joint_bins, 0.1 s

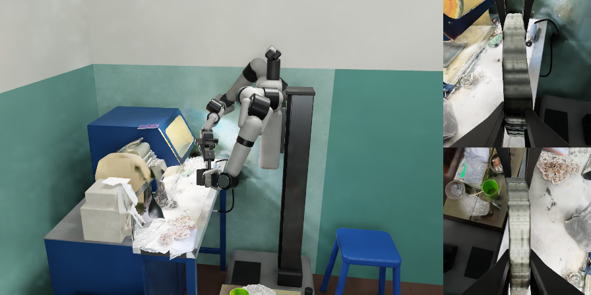R joints -41 10 -72 -121 12 67 -33, 258 210 190, -8 55 -83, 97 23 5, 17. L joints -5 102 -54 -100 50 -64 -53, 240 294 153, 22 -91 -34, -97 -22 -4, 17. Camera -17 1792 834, 12 -93 -34, -99 -13 0

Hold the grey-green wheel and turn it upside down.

128 128 128 129 128 128 127 0 128 128 128 127 130 129 126 129
